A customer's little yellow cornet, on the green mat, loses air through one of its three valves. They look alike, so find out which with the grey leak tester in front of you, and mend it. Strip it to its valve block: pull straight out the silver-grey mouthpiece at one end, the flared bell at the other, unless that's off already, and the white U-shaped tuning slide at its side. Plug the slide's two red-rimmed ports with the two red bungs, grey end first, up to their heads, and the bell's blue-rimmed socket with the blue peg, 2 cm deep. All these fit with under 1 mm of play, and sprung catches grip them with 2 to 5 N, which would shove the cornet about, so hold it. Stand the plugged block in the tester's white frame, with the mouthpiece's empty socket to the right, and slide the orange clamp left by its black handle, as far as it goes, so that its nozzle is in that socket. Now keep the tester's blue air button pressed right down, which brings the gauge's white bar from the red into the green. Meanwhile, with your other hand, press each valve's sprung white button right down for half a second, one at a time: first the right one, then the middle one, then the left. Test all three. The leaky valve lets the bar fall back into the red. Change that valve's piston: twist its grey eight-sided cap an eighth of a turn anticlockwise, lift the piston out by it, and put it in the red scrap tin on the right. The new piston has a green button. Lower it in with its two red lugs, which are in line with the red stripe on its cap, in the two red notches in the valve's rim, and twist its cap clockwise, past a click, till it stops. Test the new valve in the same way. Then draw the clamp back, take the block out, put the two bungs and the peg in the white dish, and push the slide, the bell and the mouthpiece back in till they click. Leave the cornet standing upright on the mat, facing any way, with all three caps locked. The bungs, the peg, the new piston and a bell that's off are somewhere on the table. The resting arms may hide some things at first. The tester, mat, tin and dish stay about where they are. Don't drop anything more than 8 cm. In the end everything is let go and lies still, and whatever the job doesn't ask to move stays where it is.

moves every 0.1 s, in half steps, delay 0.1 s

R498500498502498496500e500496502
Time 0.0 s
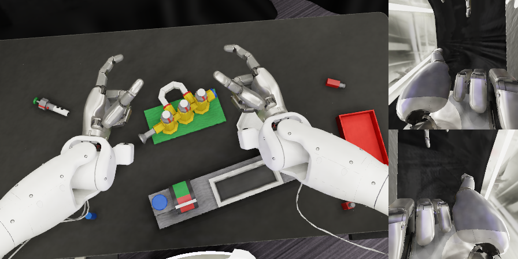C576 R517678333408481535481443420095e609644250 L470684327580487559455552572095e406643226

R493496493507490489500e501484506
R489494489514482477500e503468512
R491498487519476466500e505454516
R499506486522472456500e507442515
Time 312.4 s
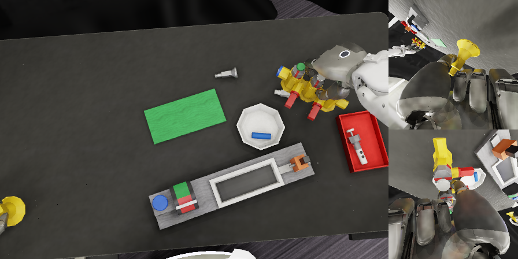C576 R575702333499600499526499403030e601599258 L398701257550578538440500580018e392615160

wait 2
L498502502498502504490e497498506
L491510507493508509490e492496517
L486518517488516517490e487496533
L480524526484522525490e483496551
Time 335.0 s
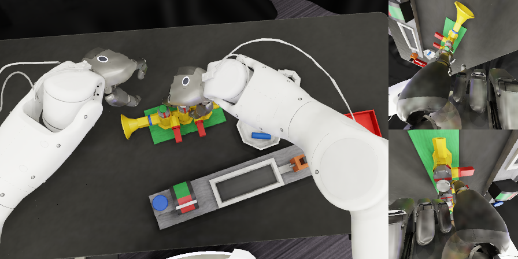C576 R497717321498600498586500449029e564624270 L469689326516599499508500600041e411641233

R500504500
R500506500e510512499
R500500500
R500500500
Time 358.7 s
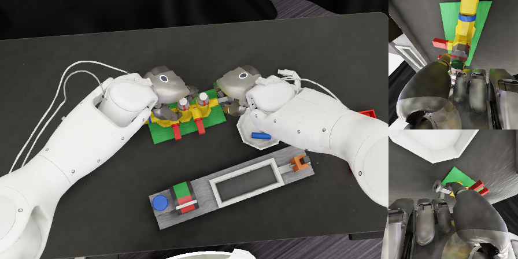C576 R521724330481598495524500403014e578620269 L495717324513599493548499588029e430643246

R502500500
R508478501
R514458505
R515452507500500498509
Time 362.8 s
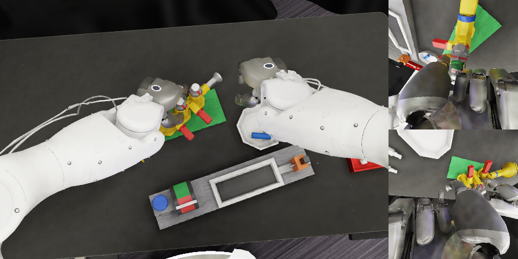C576 R531702330482598503483500401027e582599265 L491712321515599502497499600029e431618253

hold
hold
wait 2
L504500498e504496502
L512502495496496498490e514492505
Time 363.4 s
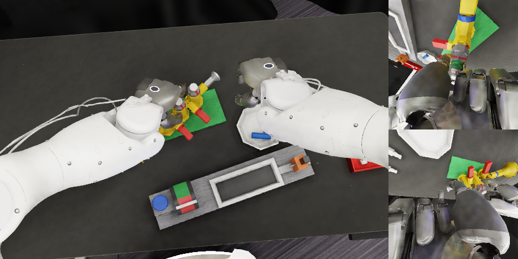C576 R531702330482598503483500401027e582599265 L491712321515599502497498600029e432617253

L523502492494490495490e527486510
L525504490495484493490e537478513
L523506488494480495490e545474514
L515506489496476498490e551470513
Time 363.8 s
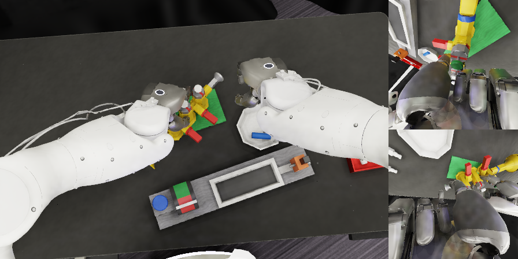C576 R531702330482598503483500401027e582599265 L496713318519598499485504599029e440613255

L503504494498472500490e555468511
L488502499500470504490e558468507
L478500502501468506490e556468505
L469498505503470508490e550472500
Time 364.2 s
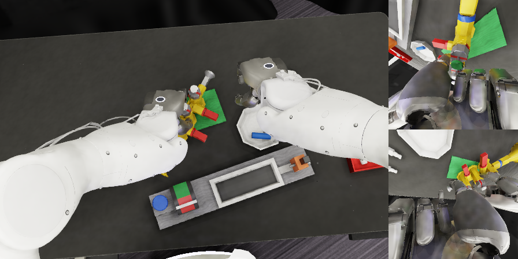C576 R531702330482598503483500401027e582599265 L494714317517598503461504592029e451606257

L467494507505474508490e542478500
L473492508505480507490e532482499
L483494507504488504490e518490498
L494498501e506496499
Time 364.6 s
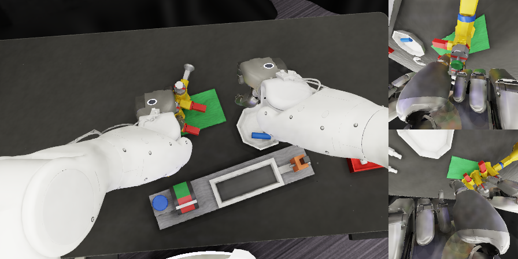C576 R531702330482598503483500401027e582599265 L488713318512599509447499585029e458602257

hold
hold
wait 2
L500502502
L500506500
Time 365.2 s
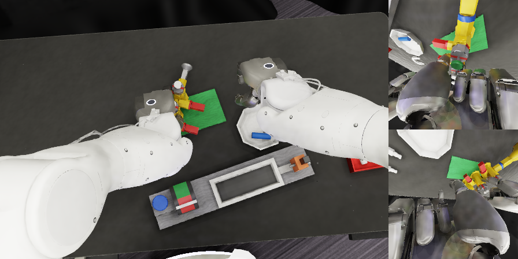C576 R531702330482598503483500401028e582599265 L488713319511599509447498585029e459602257

L500508498
L500508500
L500508502
L502508500
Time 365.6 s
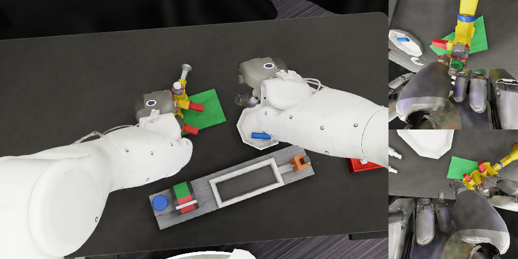C576 R531702330482598503483500401028e582599265 L488715318511599509447498585029e459604257

L502508500
L500508500
L500508500
L502506502
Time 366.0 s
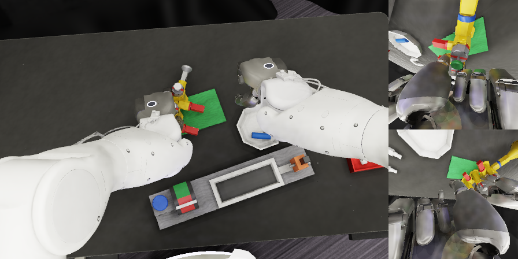C576 R531702330482598503483500401028e582599265 L488716318511599509447498585029e460605257

Le510498499
Le510496499
hold
hold
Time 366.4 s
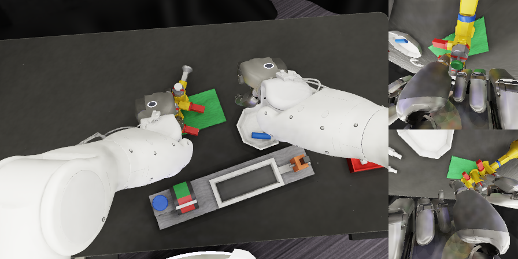C576 R531702330482598503483500401028e582599265 L488717318511599509447498585029e461605257

R486506497500502504500e492504503
R453522486503504512500e469516511
R422540473504508518500e448528518
R413548464502510520500e436536516
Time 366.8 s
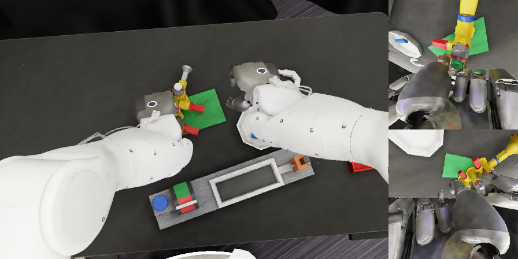C576 R523705328476597505480500402028e578601266 L488717318511599509447498585029e461605257

R423542465503510516500e441534513
R452528476503506510500e461522507
R483512490e486510503
hold
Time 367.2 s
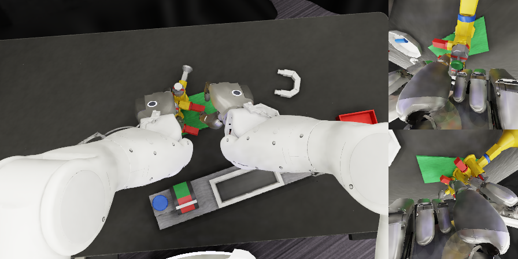C576 R510713322466594509475500403028e568607269 L488717318511599509447498585029e461605257

hold
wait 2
R492520505e492520503
R475558512500498500500e475558508
R471564508e473564506
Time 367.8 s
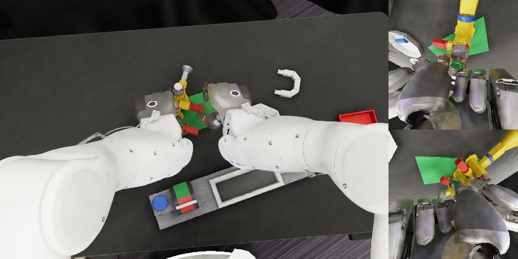C576 R508718324466593509475500403028e566611269 L488717318511599509447498585029e461605257

R486532499e488530501
R496506498
hold
hold
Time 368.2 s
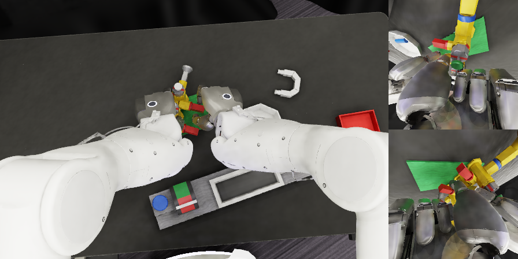C576 R506722324466594508475500403028e564617270 L488717318511599509447498585029e461605257

hold
R500500500500498500471
R500500500500498500471
R500500500500500500491
R500500500500500500491
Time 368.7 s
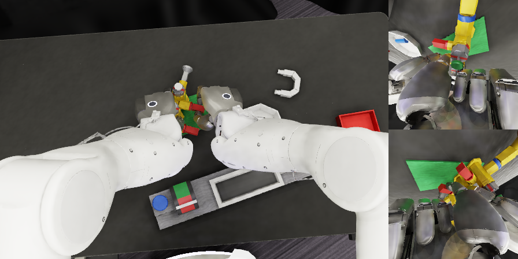C576 R506722324465593508476500403012e564617270 L488717318511599509447498585029e461605257

R500500500500500500491
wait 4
R506500499
R510500497
R512500497
R510500499
R508500499
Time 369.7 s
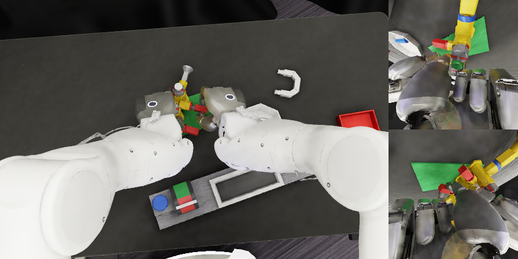C576 R508722323465593508476500403012e565616270 L488717318511599509447498585029e461605257

R508500499
R508500499
R506500499
R506500499
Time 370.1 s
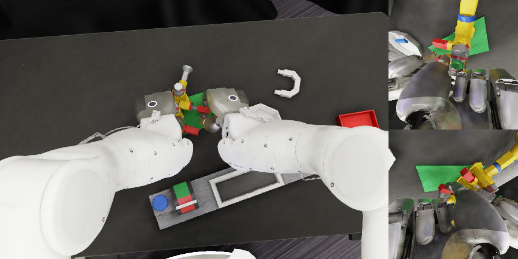C576 R510723323466594508476499403012e566616270 L488717318511599509447498585029e461605257

R506500499
R508498501
R508498501
R508498499
